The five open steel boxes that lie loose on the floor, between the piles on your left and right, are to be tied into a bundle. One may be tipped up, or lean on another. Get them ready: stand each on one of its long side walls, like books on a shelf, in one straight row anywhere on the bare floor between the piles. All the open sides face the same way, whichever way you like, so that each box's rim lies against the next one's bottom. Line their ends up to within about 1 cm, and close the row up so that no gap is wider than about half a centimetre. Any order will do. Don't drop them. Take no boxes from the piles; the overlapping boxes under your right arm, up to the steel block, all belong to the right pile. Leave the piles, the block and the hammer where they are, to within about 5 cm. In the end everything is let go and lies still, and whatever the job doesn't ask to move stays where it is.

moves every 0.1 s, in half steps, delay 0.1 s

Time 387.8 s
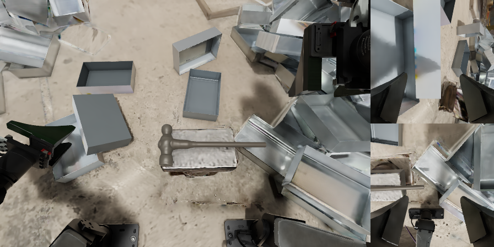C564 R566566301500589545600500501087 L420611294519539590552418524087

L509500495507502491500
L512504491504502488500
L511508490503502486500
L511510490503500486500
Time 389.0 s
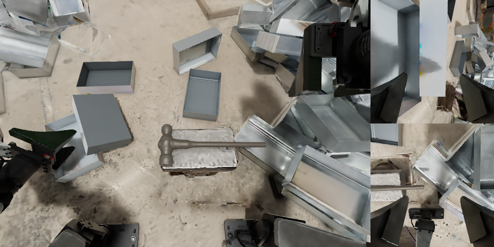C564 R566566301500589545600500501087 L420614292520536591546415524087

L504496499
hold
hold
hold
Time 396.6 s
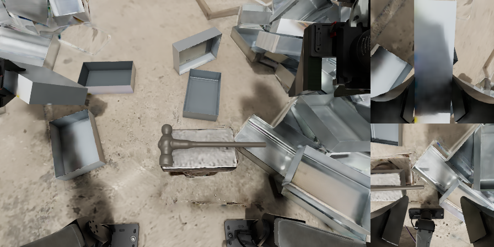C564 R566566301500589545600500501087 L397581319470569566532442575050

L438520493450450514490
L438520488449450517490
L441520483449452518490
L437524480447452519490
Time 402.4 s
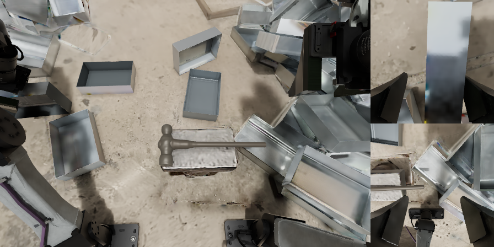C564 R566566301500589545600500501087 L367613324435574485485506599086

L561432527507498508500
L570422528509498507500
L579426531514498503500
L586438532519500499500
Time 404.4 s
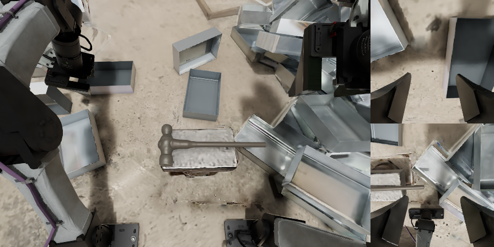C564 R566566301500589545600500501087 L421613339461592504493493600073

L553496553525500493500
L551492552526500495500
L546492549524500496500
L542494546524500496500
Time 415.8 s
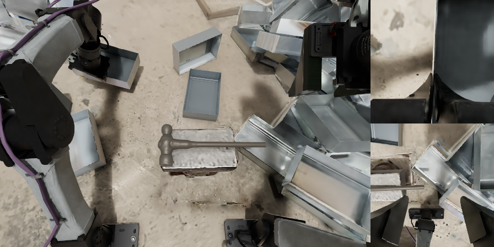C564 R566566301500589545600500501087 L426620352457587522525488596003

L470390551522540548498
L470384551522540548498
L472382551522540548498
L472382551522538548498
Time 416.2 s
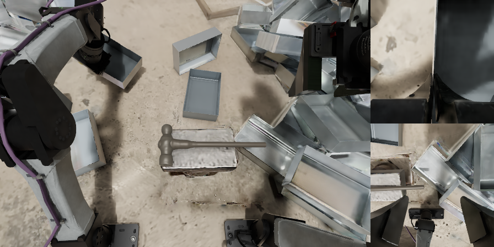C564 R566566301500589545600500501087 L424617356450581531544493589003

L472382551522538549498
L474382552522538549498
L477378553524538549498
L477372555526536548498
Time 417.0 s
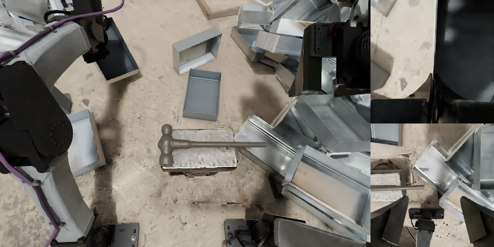C564 R566566301500589545600500501087 L419608367443561555578519560003

L486354554530534549498
L489352553532536548498
L492360543534526535498
L497356544533528533498
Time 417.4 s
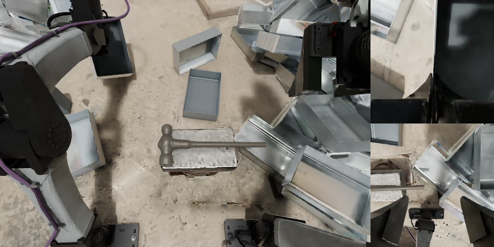C564 R566566301500589545600500501087 L416605372443551565582536544003

L495352544534530535498
L497360537536524528498
L497360537536526529498
L499358539536528534498
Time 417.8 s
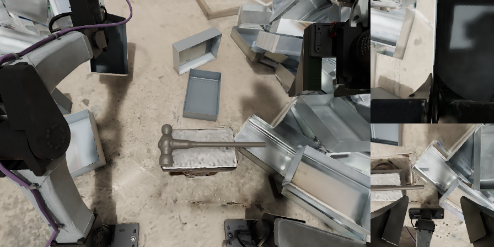C564 R566566301500589545600500501087 L416601376446545572583545534003

L496352542536534540498
L495354534537524531498
L492358526537516521498
L491354527540518524498
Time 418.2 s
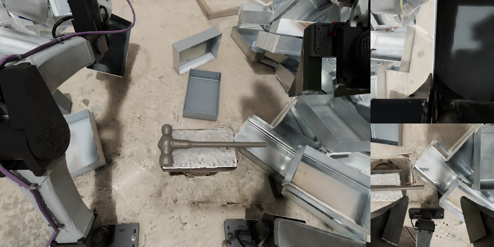C564 R566566301500589545600500501087 L417600380453538579579558520003

L489354529539524531498
L490358525539520526498
L492354526539524531498
L495358521538518522498
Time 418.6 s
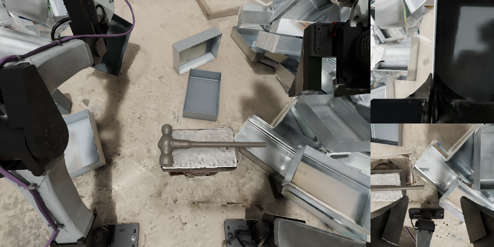C564 R566566301500589545600500501087 L416598382457533584575565513003

L496356525538524529498
L496356525538528535498
L495354527538532541498
L495354527540534545498
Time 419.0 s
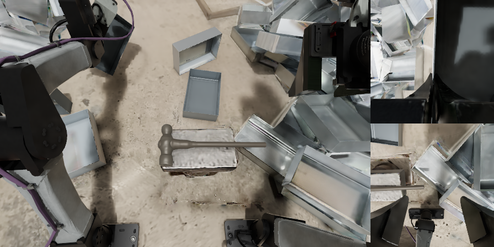C564 R566566301500589545600500501087 L416595385464528589568573505003

L497356522540526534498
L501360521541528536498
L503366520538532541498
L504368522538536546498
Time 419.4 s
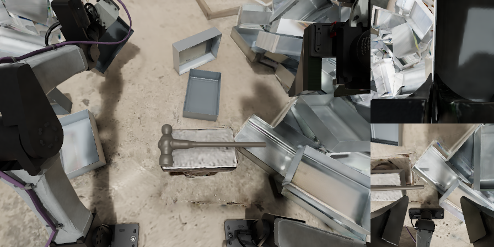C564 R566566301500589545600500501087 L415592388473522594557582497003

L503370520539536550498
L503374520539538550498
L507384519538538552498
L509394518536538553498
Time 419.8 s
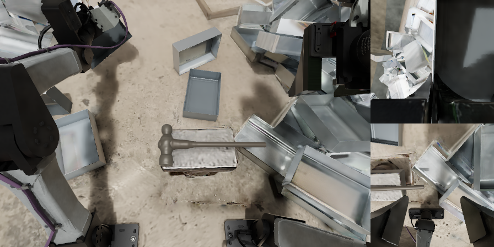C564 R566566301500589545600500501087 L414588390486515598541591492003

L511410519537538555498
L511426519537540555498
L507456525534538553498
L503474526534536552498
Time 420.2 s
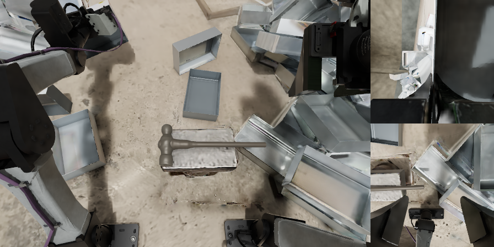C564 R566566301500589545600500501087 L414586392501509600521597491003

L498490529533528543498
L496488529534522535498
L499456526536516528498
L499432526540510522498
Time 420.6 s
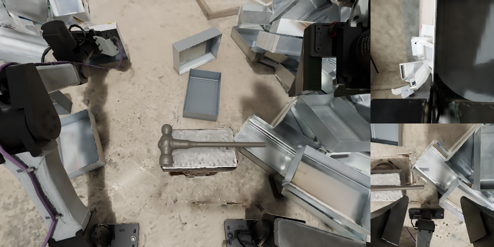C564 R566566301500589545600500501087 L413604395511514598507599485003

L496416529542506517498
L493418528542504515498
L494434525537504514498
L495444521534504511498
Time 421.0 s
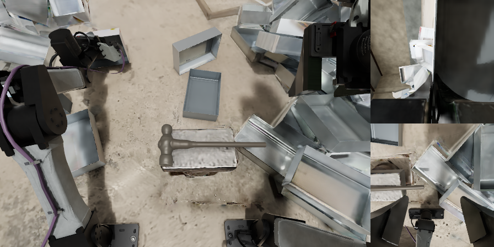C564 R566566301500589545600500501087 L413608398513511599504599488003

L495454517529502511498
L496454512526502508498
L497462510524502506498
L497468510521502505498
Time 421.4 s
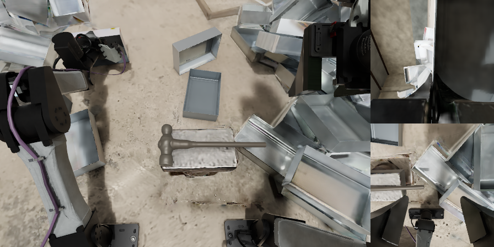C564 R566566301500589545600500501087 L412608399513506599501600494003

L497472510519502506498
L497478510517502505498
L497484510514502503498
L496490508512502504498
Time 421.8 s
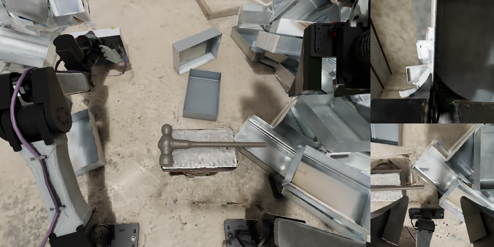C564 R566566301500589545600500501087 L412608399513503599501600497003

L496494508510502503498
L498494507508502504498
L498494507508502504498
L498494507507502502498
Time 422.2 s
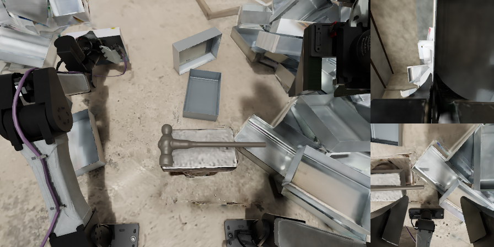C564 R566566301500589545600500501087 L412608400513501599500600499003

L498494507507502502498
L496494508507502502498
L498494507507502502498
L498494505505502502498
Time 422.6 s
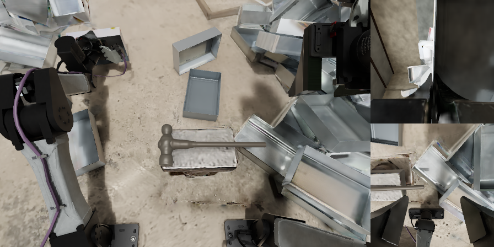C564 R566566301500589545600500501087 L412608400513500599500600500003

L499494503
L498494501
L498494501
L497494499
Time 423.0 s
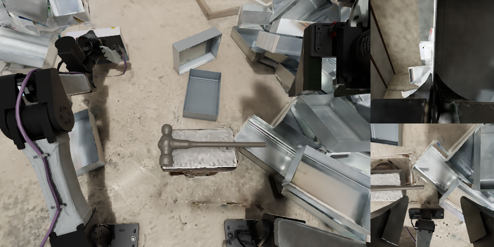C564 R566566301500589545600500501087 L412608401514500599500600501003

L497494499
L497494499503500501540
L497494499503500501540
L498496501500500500540
L500504500497500499527
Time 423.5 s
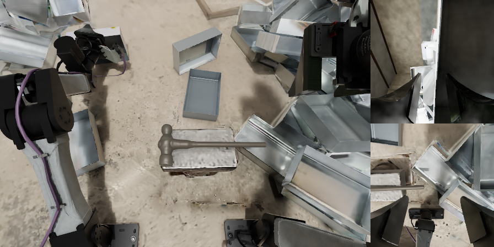C564 R566566301500589545600500501087 L412607400514498599499600503043

L502508499497500499522
L502508499497500499510
L502508499
L502508499
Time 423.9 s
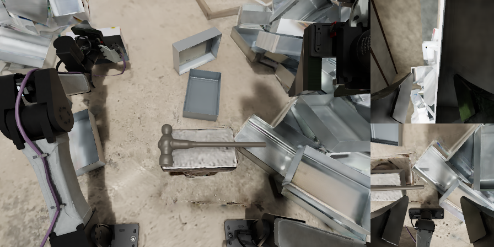C564 R566566301500589545600500501087 L412606401514497599499600503067

L502508499
L502504489
L502500476500500500500
L500500453
L497486433504500501500
L487460417507498502500
L479434414511496500500
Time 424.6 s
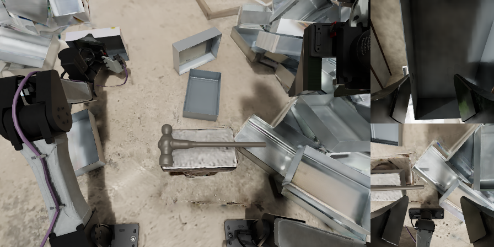C564 R566566301500589545600500501087 L412616394514503599500600496068

L481434435511498500500
L491444435502490493500
L502458429490484484500
L506462440490486484500
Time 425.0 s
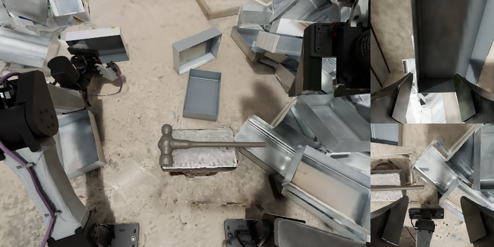C564 R566566301500589545600500501087 L409615384512505599501600495068

L511464455486480479500
L524482461477474472500
L549506459464470466500
L564508460460470461500
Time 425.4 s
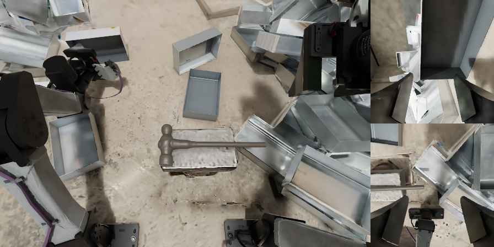C564 R566566301500589545600500501087 L411613376505513599511598487068

L569508462460466461500
L567514456458462460500
L568522452455460459500
L569516449455460459500
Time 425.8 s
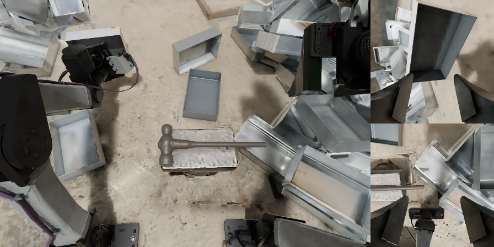C564 R566566301500589545600500501087 L425614373498530595530591472068

L539498462470466470500
L539484462473466472500
L546482458473464472500
L538476463479470478500
